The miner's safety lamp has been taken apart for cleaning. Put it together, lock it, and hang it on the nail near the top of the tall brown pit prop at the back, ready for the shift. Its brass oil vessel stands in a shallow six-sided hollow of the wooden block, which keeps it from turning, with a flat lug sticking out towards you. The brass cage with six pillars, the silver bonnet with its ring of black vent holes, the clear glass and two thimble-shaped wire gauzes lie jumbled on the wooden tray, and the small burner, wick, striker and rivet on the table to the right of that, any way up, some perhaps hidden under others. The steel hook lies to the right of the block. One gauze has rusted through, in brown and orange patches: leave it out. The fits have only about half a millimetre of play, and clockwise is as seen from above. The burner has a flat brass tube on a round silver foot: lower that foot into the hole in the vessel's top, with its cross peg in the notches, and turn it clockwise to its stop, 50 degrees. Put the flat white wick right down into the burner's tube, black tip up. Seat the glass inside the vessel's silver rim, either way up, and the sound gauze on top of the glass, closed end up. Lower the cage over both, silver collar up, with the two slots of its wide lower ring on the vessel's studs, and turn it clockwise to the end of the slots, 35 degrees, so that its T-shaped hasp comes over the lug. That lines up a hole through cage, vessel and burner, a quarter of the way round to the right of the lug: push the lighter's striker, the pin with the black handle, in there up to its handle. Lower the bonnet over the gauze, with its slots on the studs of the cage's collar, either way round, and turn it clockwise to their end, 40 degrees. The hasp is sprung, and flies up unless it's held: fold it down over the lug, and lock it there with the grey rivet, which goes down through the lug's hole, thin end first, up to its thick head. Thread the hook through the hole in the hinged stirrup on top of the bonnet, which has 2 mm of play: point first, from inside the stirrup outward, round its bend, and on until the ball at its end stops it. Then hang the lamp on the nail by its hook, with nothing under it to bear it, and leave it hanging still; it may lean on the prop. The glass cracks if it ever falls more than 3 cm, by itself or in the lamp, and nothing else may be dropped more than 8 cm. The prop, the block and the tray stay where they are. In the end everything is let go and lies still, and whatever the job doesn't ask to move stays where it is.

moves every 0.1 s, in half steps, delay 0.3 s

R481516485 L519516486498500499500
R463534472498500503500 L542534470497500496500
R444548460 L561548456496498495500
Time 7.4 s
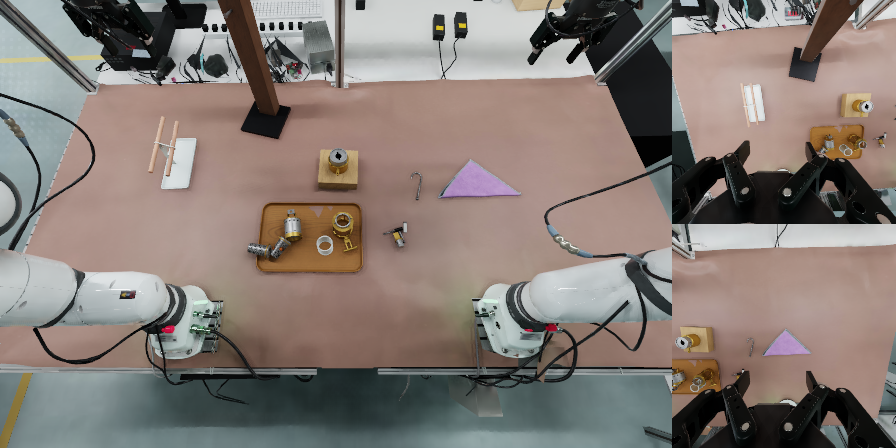C570 R629624397501600492600499502088e634569284 L381613394502600495600498494088e373568281

R452538462 L556538460497498494500
R447536452502504508495 L558536452498496492500
R445534447502504508495 L560536449498496492500
R437540440503506511495 L568542444498494492500
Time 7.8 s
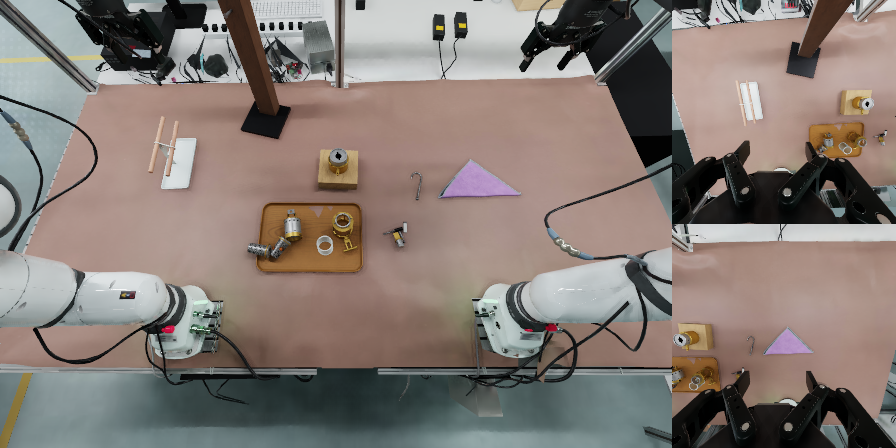C570 R625629396502599490600499504088e633569283 L385618391502600492600497493088e373567280

R450530450502506508500 L554532452499494493500
R447534448502506508493 L558536450499494493500
R445536447502504508493 L560538449500494491500
R435544444501504510494 L568544444499494490500
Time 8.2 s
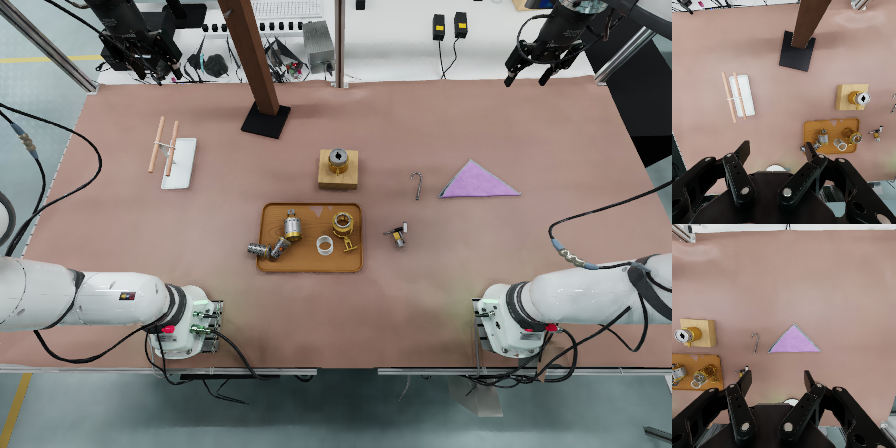C570 R618635391500599489600501504083e633568279 L393624386504599489600495494088e374567276

R449532451502506508500 L556532453499496493500
R447534450502506508493 L557534451499496493500
R446536449502506508493 L560536449499496493500
R437542445501506510494 L569544445499494490500
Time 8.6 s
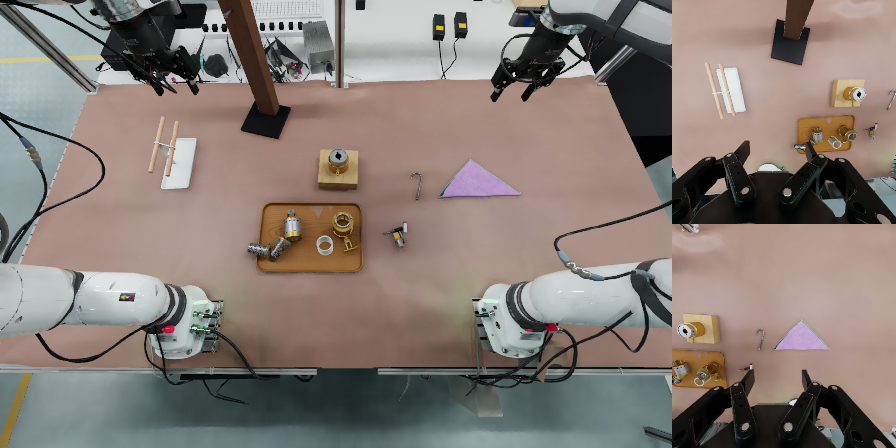C570 R611642385497599488600503504076e632567275 L401631380507599487600493495088e375566272

R451530452502506508500 L553532454499494493500
R449532451502506508493 L554534452499494493500
R446532449502506508493 L558534450499494493500
R439540445501506510493 L567540446499494490500
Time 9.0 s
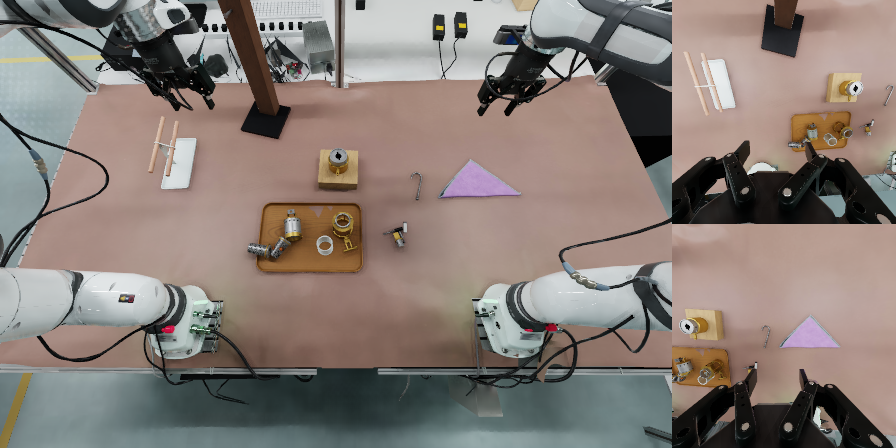C570 R602649379495599487600506504070e631567271 L410638374509598484599490495088e376566268

R451530452502506508500 L555532455499494493500
R451532452502506508494 L556534453499494493500
R447532450502506508494 L558534452498494492500
R439538445501506510494 L567540446499494490500
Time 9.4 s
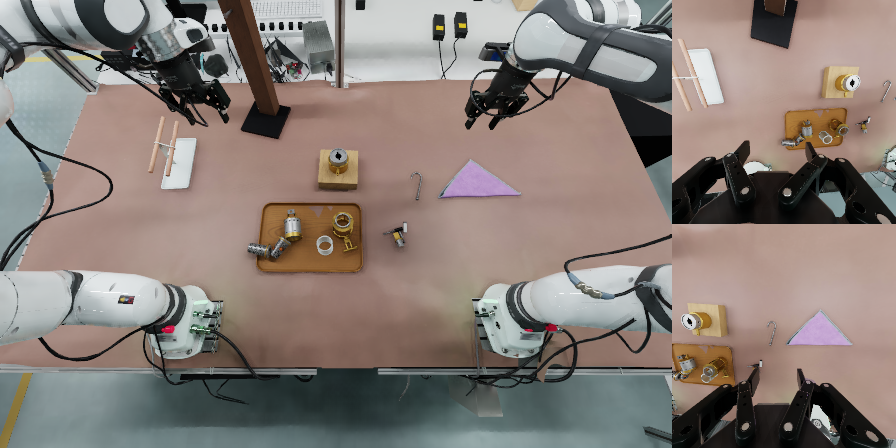C570 R595656373493599486600508504062e631566268 L418644368511598482599488496088e376565266

R452528455502506508500 L552530456499494493500
R453530453502506508494 L553532454499494493500
R449532451502506508494 L557532451498494492500
R444534448502506508495 L562536450499494490500
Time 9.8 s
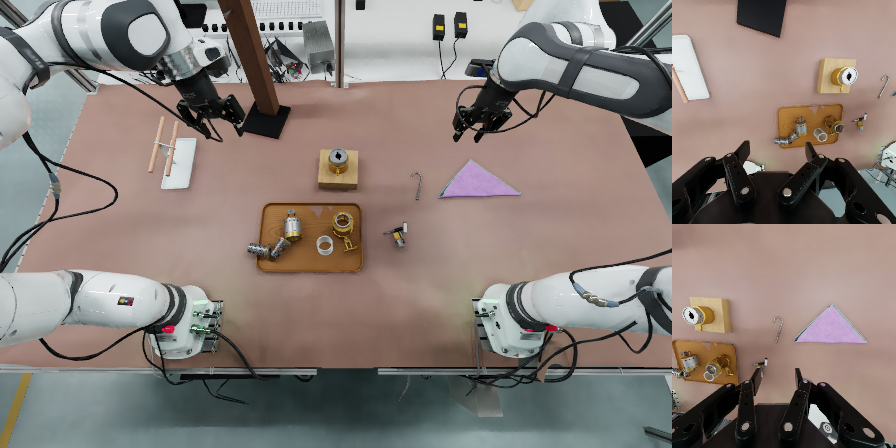C570 R588662368490598485599511505056e631566266 L426651362513597479599486497088e377565265

R454526456503506506500 L552528456499494493500
R459522459503506506500 L547526460499494493500
R465516464503508506500 L540518465499494493500
R468514466502508508500 L536516468499494493500
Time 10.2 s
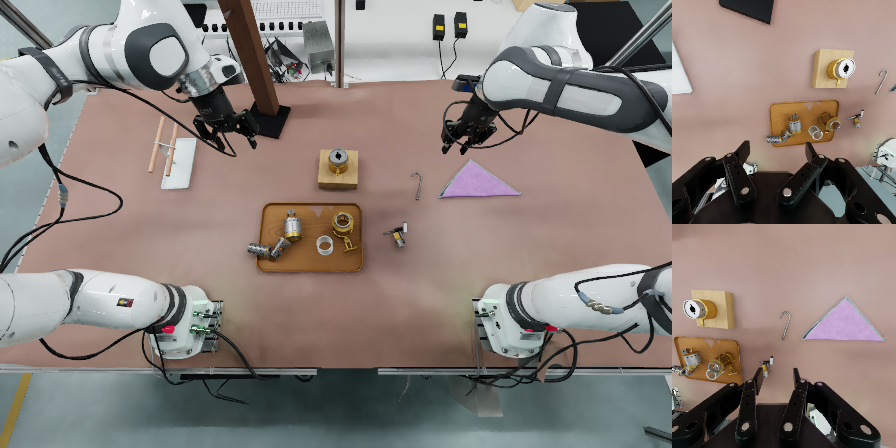C570 R581669363488598485599513505050e630566265 L434657357516596477599483498088e377565264

R472510468503508506500 L533512473501494494500
R476506473503506506500 L530510475500494496500
R480504475502506505500 L526506478500494496500
R480500478502506505500 L525504480500494496500
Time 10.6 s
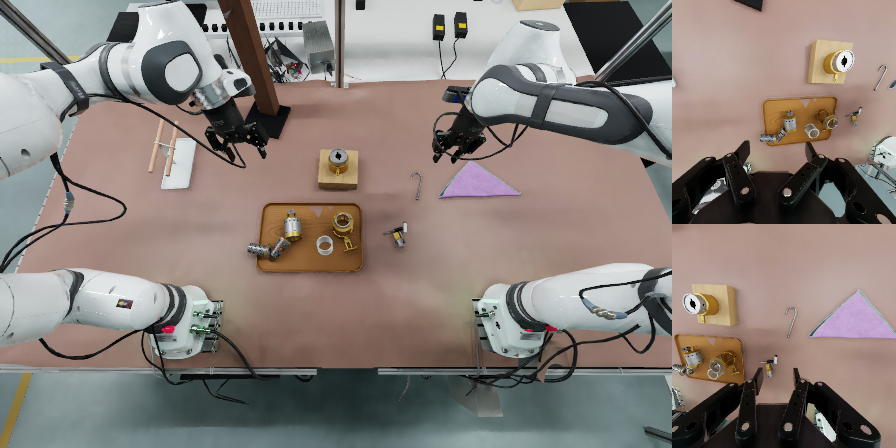C570 R577672360487598485599514504050e630566264 L438661353517595476598482499088e378565263

R482500479502506505500 L524504481501494494500
R481500480504506505500 L523504483501494494500
R481502480504506505500 L523504483501494494500
R485498482503506504500 L519500486502496497500
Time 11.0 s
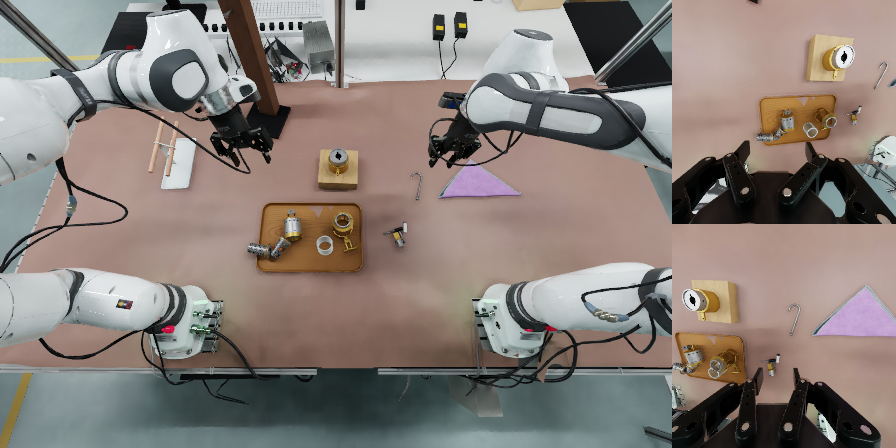C570 R574674357486598484599515504050e629566264 L441663351518595475598481499088e378565263

R488494484503508504500 L516498488502496497500
R491490488503508504500 L514494492502496497500
R491490491503508504500 L511494492502494497500
R492490489503506504500 L511494492502494497500
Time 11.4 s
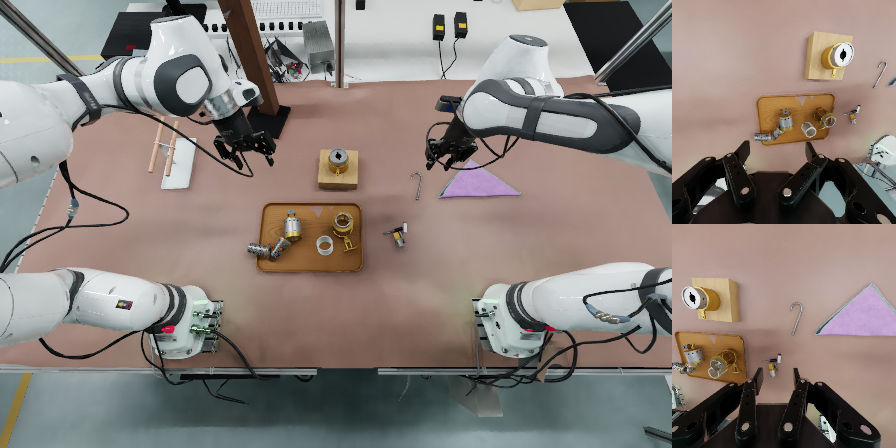C570 R573676356485598484599515505050e629566264 L442664350519595475598481500088e378565263

R492490489503506504500 L511494492502494497500
R494490490503504504500 L508494493
R498492492 L504494493
R500494496 L500496496
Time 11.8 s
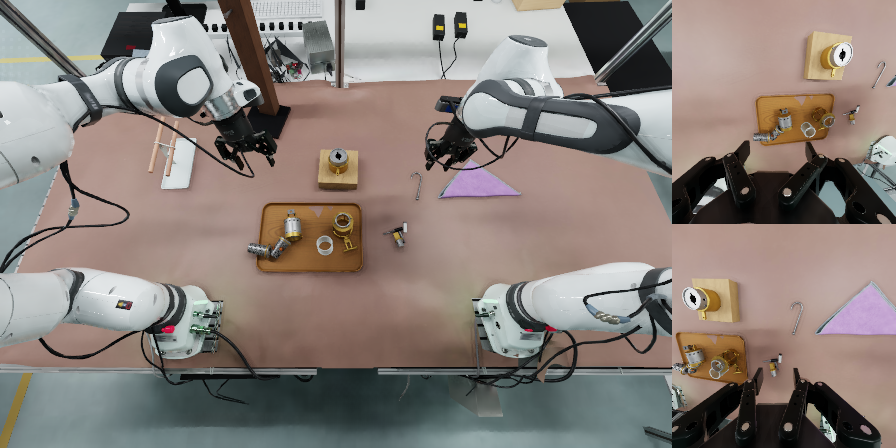C570 R572676356485598484599516503050e629566264 L443664350519595475598480500088e378565263

L497498496
hold
R499504502
R498504503
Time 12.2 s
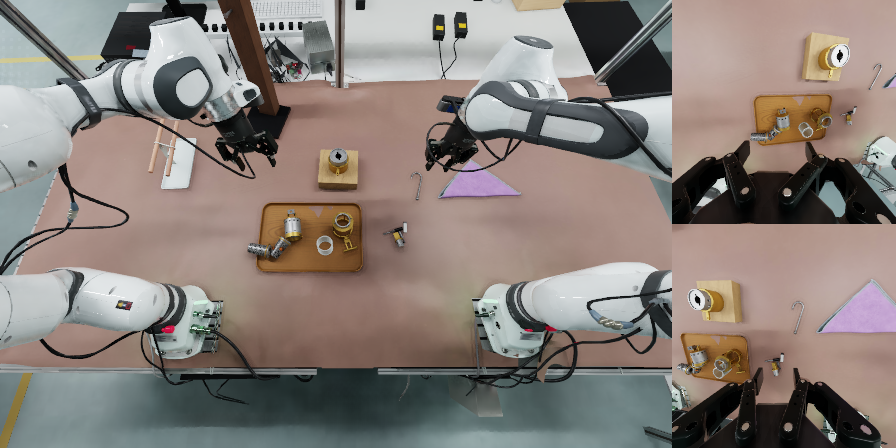C570 R572674355483598486598517502050e630566261 L444663349521595476598479502088e378565261

R498504503
R498502503
R498502503
R498502503
R498502503
R498502503
R476510523503502506500 L519506486493510496500
R452518542506502515500 L538514468487518490500
R442522550508502518500 L547518460483524489500
R432528556510500519500 L554522452480530487500
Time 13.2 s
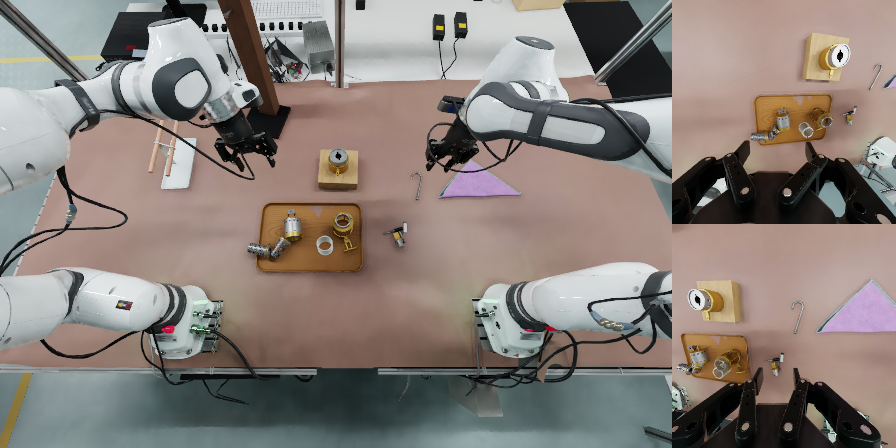C570 R572674355483598486598518502050e630566261 L444663348521595476598479502088e378565261

R428528563509498521500 L558522450476532485500
R430524560509496521500 L556518453476532485500
R428522563509496521500 L558514457477532483500
R426522567511496522500 L562510459477532480500
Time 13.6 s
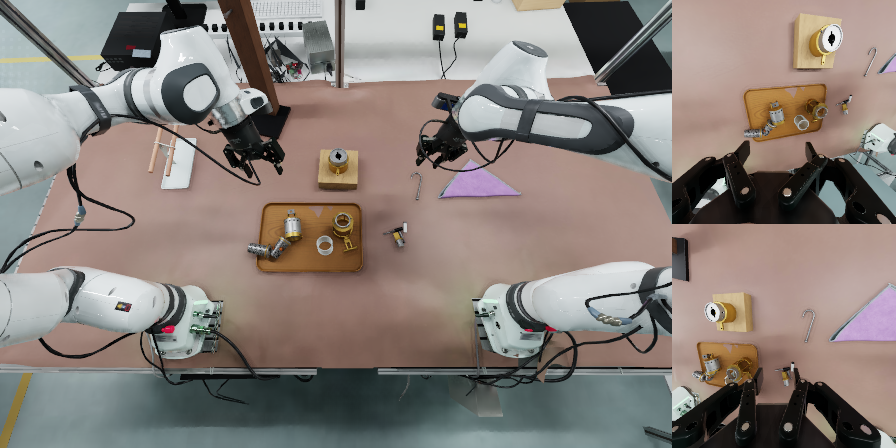C570 R563678362473596493596527498050e628566266 L451666341524591467596473494088e379566264

R430520564512496520500 L560506462478530481500
R450514545508496514500 L543502476497564464500
R468508528505494507500 L526498489514592450500
R482500515503494504500 L513494498515580456500
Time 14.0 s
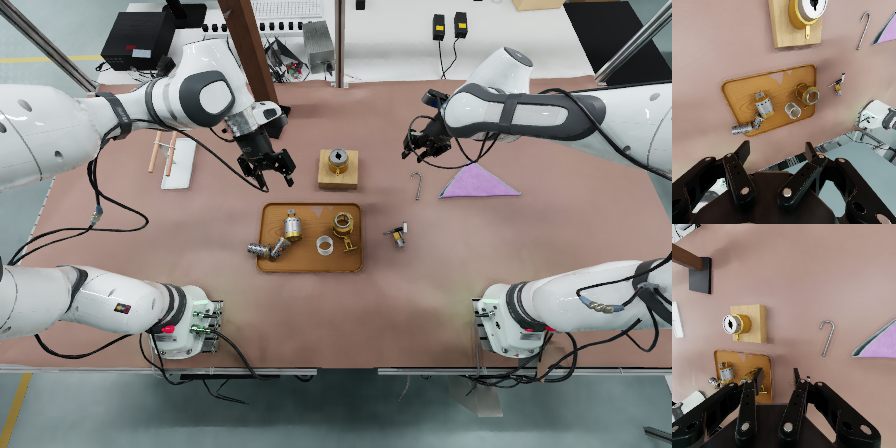C570 R554681369464593498593536499050e626567273 L458668335526586457592465486088e380566268

R490494510503494504500 L507492499522592448493
R492492507503494504500 L505492498525600443493
R493494505503494504500 L505492498520584452493
R495496504 L529496482504564459500
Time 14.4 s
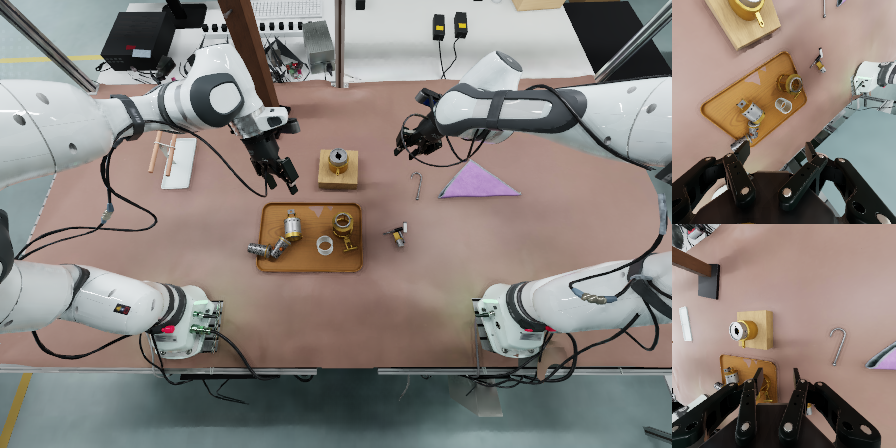C570 R550683373460592500592540499050e624568278 L462669333527584452569449449087e382567272

R498498503 L552500465489548466500
L574504454480544466493
L585508453476542464493
L591510459476540461490
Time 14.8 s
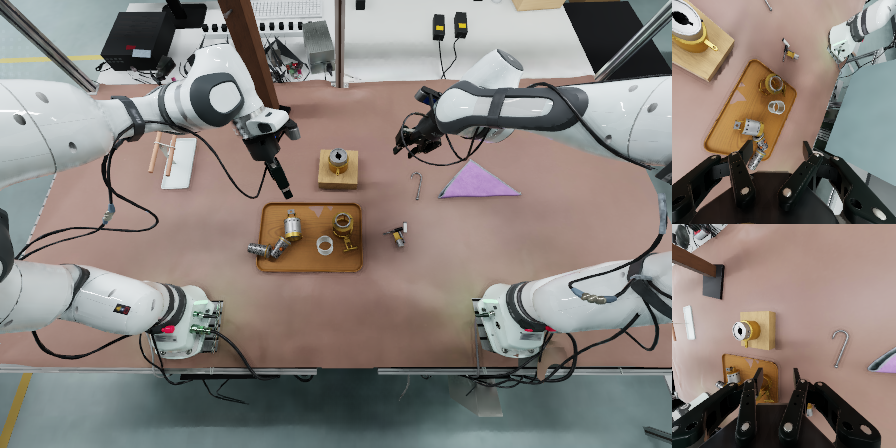C570 R549682374459591500591541501050e624568278 L463669332528582451536443426080e382567273

L591510464477538460500
L591510468478538458493
L591508473480536457500
L592508478481536455493
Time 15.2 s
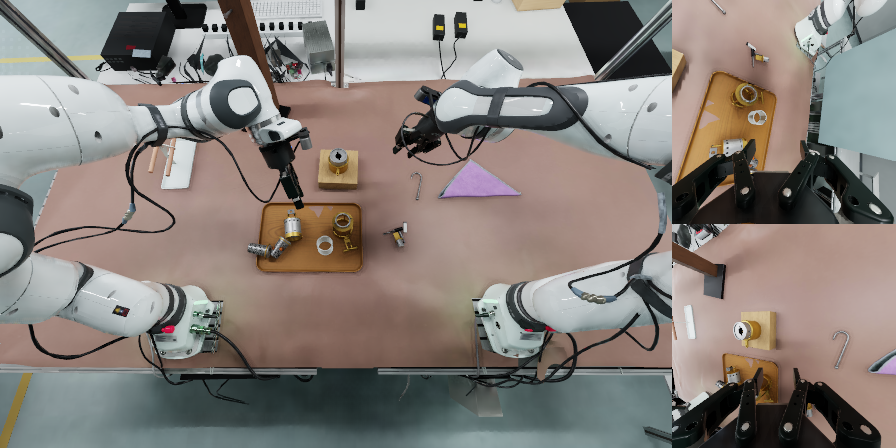C570 R549682374459591500591541502050e624568278 L476671323532571437508432427069e386569281

L593510481485534453500
L594514488488534452493
L593516490489532450500
L593522497491532450493
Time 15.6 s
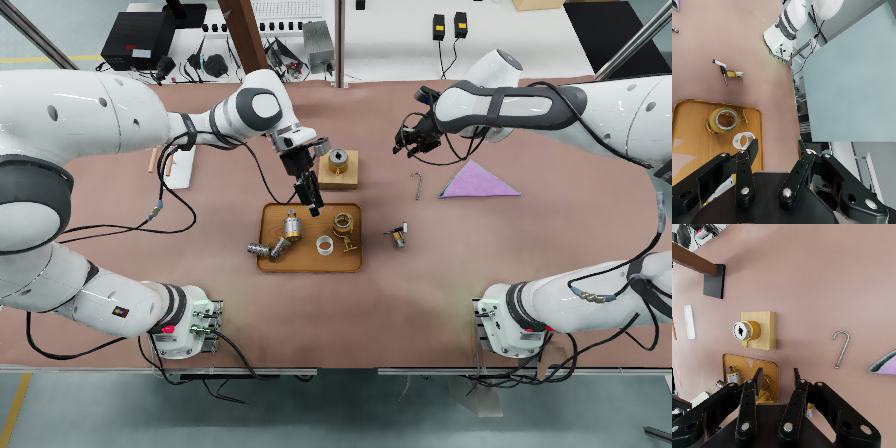C570 R549682374459591500591541501050e624568279 L487673319534561428486428432064e390573291

L594526500495530447500
L596532505498528446493
L595538509502526446500
L597546515505524446493
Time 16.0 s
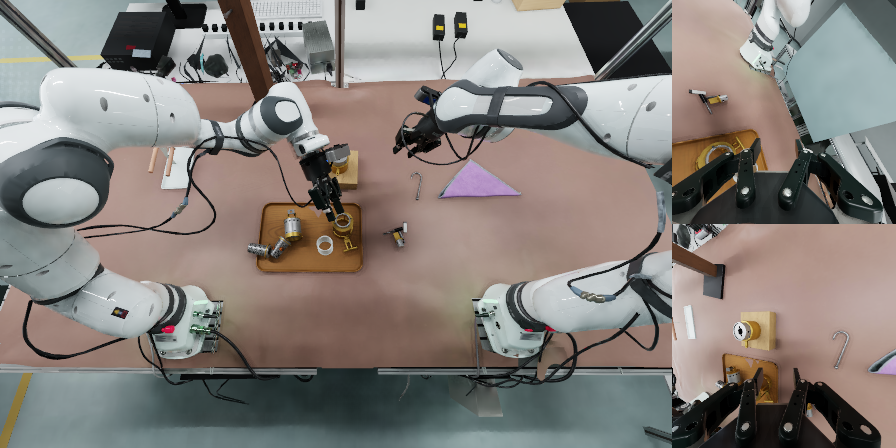C570 R549682374459591500591541501050e624568279 L499676317536551422461432438056e395581301

L599550516508522448500
L595554518510522449493
L592558519513522448500
L568544517510518462500
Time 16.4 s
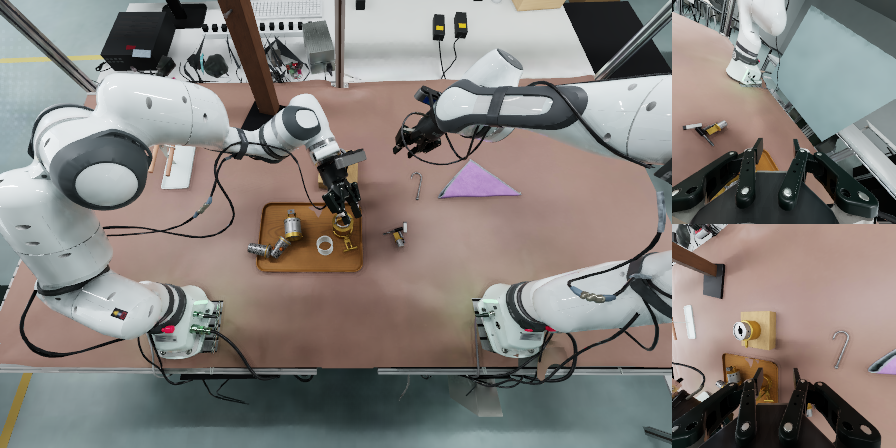C570 R549682374459591499591541501050e624568279 L511682317538544418438446443049e401590311

L564550521513518464500
L563556523519518462500
L549546523517516469500
L553554520518518467492
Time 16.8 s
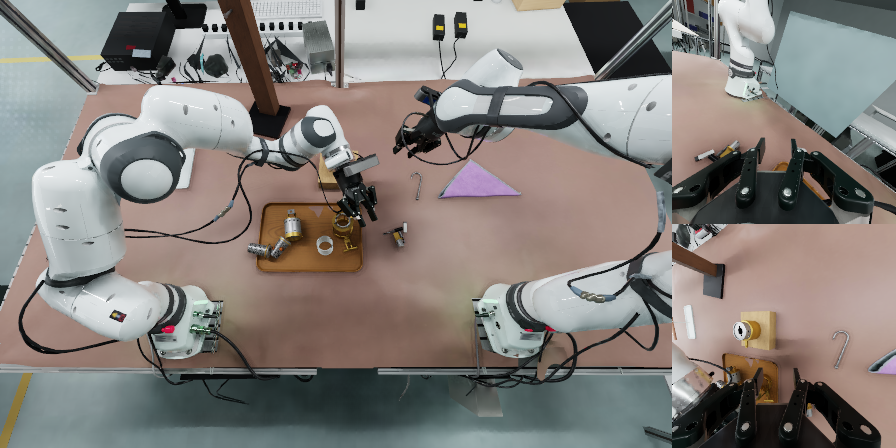C570 R549682374459591499591541501050e624568279 L523690318540539417424464446044e408601318

L556562522521520466492
L547554522518518471493
L554562523520518468500
L557570525522518464500
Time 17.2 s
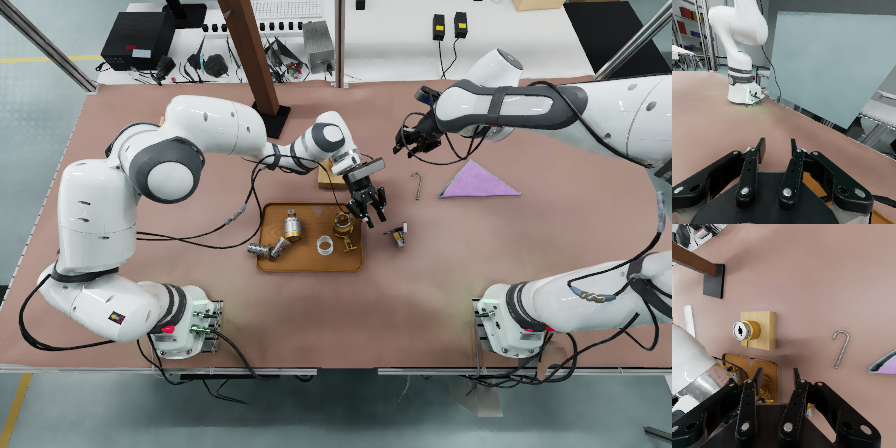C570 R549682374459591499591541501050e624568279 L531697320541539418415483449036e413611321

L547560522519516469500
L547562522519516469500
L546562523520516472500
L544560524520516472500
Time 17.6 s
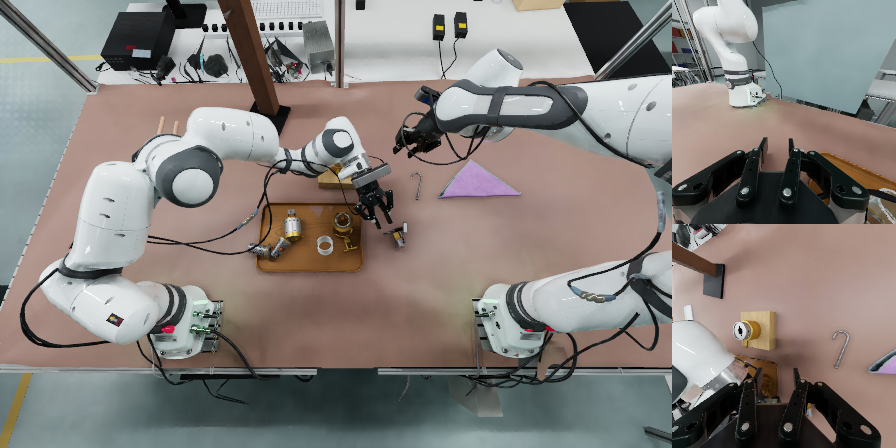C570 R549682374459591499591541501050e624568279 L538706321541540418411500455036e418621322

L534546521516512479500
L529542518513512480500
L521536516512510482500
L518534517511510483500
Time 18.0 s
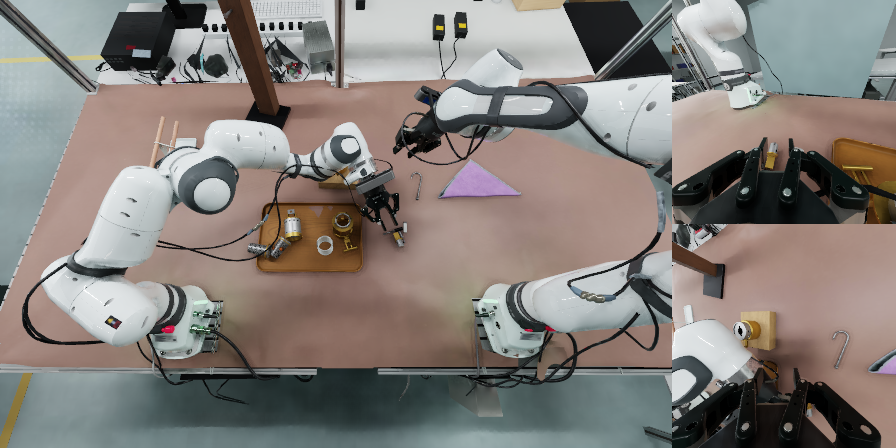C570 R549682374459591499591541501050e624568279 L544713322542542419409513460036e422630322

L515532515510510485500
L511530513510510487500
L509528512510510487500
L508526511509510489500
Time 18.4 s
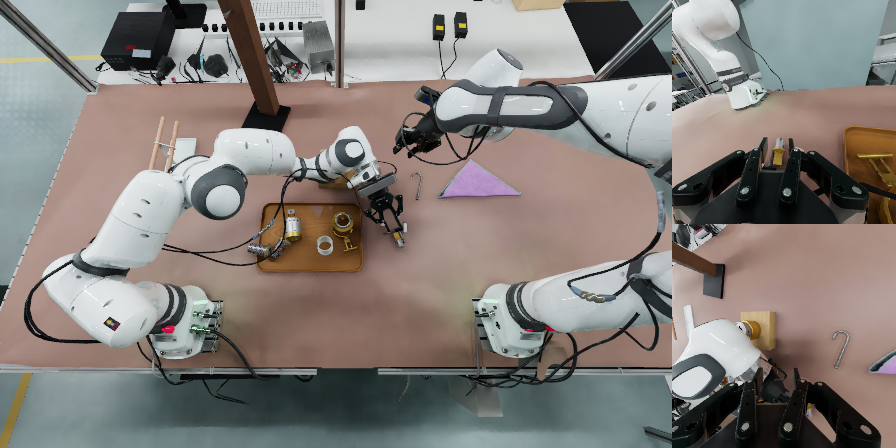C570 R549682374459591499591541501050e624568279 L547717323542543420409521463036e425637321

L506526510509510489500
L502522508508508490500
L498516508506508494500
L495512509505506496500
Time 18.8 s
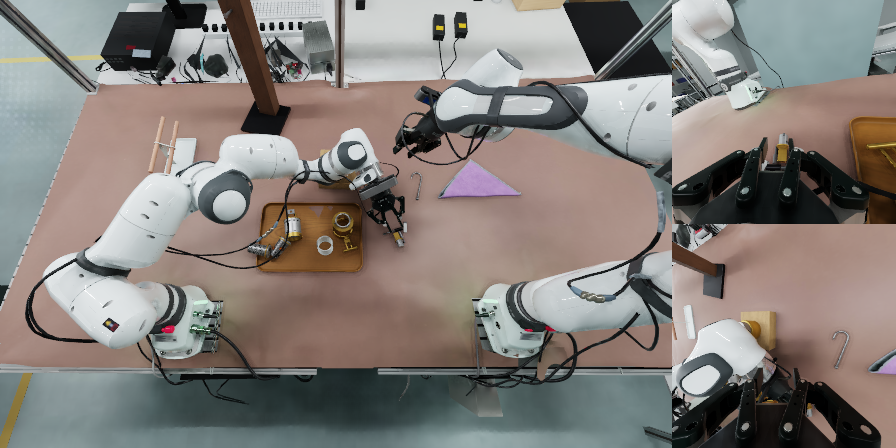C570 R549682374459591499591541501050e624568279 L549720324543543421410526466036e426640321

L494508510505506496500
L492508510502506497500
L492508507502506497500
L494508506
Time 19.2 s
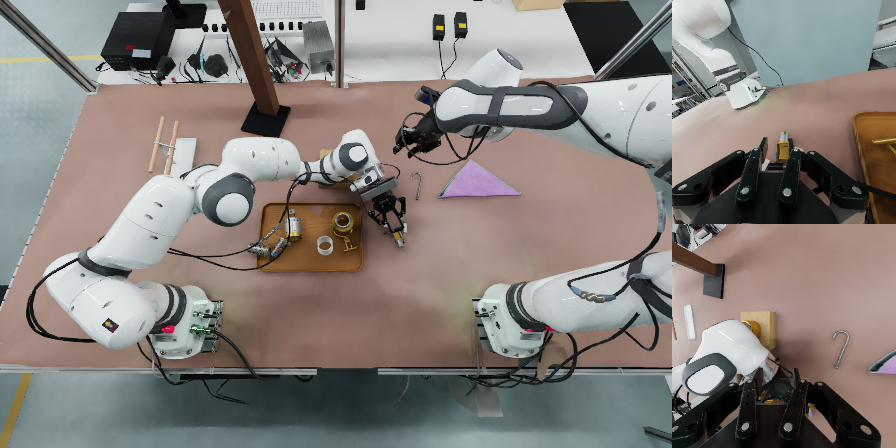C570 R549682374459591499591541501050e624568279 L550721324543544421410528467036e427643320

L495506504
L495502504
L496498503
L497496501
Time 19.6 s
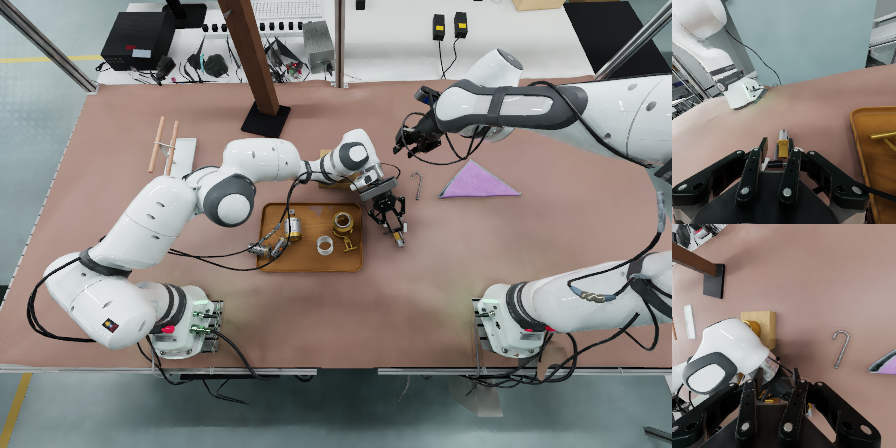C570 R549682374459591499591541501050e624568279 L550722324541544421409530469036e427644320

L498494499
L499496497
L499498497
hold
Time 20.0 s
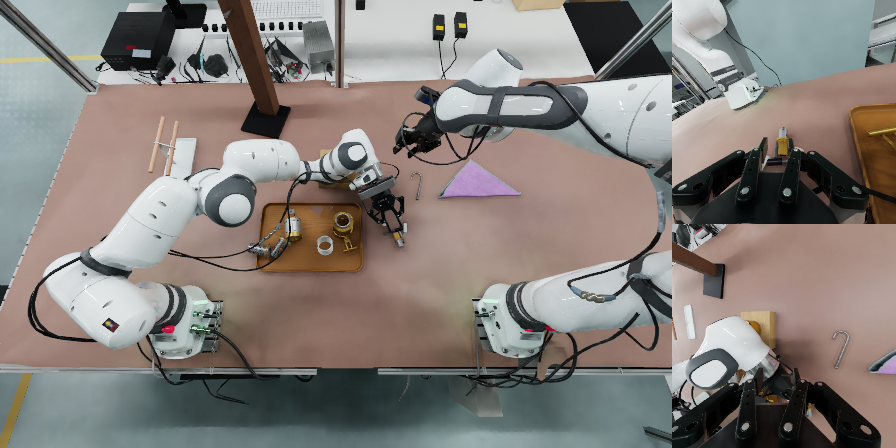C570 R549682374459591499591541501050e624568279 L549723325542543420410530469036e427646320

hold
L491500495496496516500
L486502492491490532500
L480504491486484545500
L475504488485482551500
L470504488486482554500
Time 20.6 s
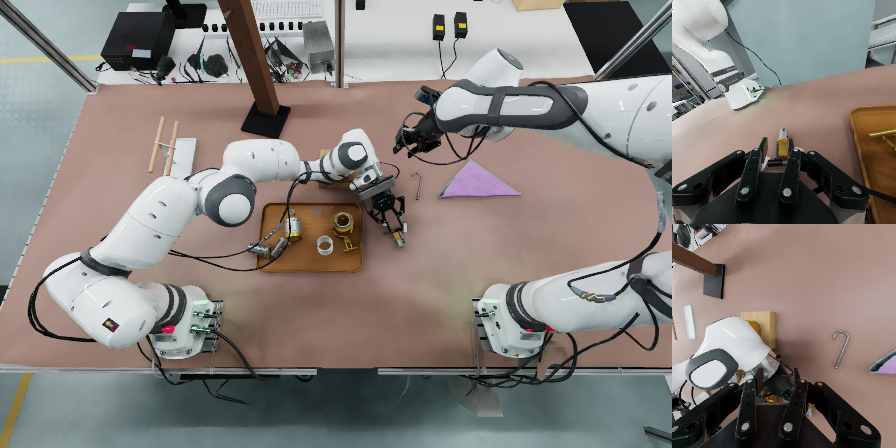C570 R549682374459591499591541501050e624568279 L549722325541543420409526467036e427645320

L468502487488482555500
L475500491474464579500
L482500492462446602500
L487498495452432620500
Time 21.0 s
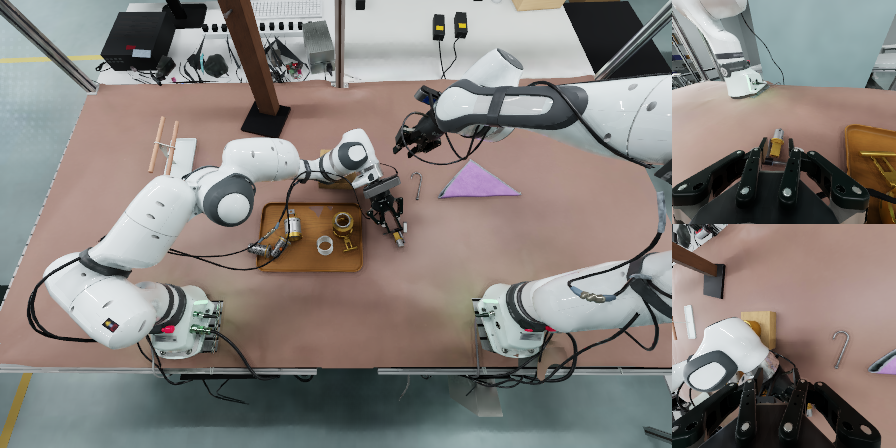C570 R549682374459591499591541501050e624568279 L547723324539545420409505459036e427644320

L494496494446424626500
L492494493456436604500
L486494492469452581500
L480494491476464564500
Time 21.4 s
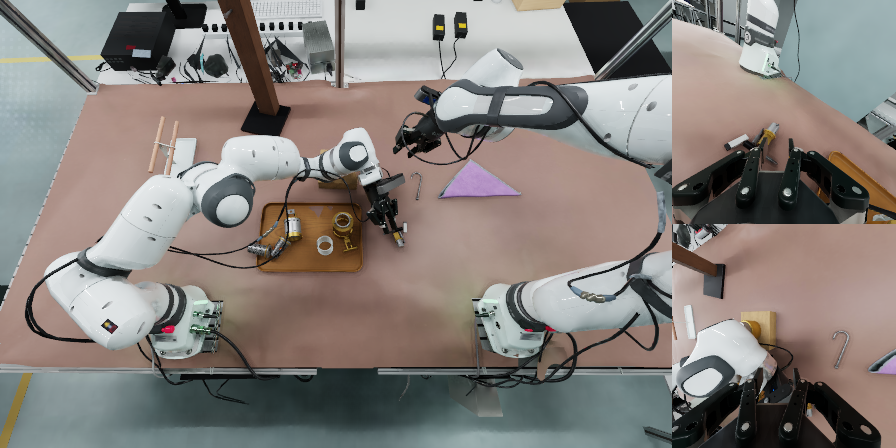C570 R549682374459591499591541501050e624568279 L544724323534549420438448441036e428640319

L476492489480470557500
L476490489483470555500
L476488489484470553500
L476488489485470551500
